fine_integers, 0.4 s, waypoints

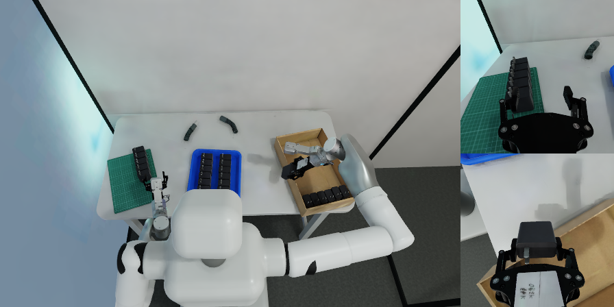R 411 -307 167, 14 46 -88, 97 -26 2, 56. L 405 296 115, 95 28 -13, 26 -95 -17, 69. Camera -164 -40 1218, 53 0 -85, 0 -100 0
41080,-30667,16662,-22086,-17102,-5885,5612,40505,29552,11456,-21607,-1255,-18469,6940

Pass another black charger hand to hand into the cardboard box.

39673,-35733,15448,-21567,-21530,-4182,4206,39296,33186,9555,-22755,-2958,-17716,6930
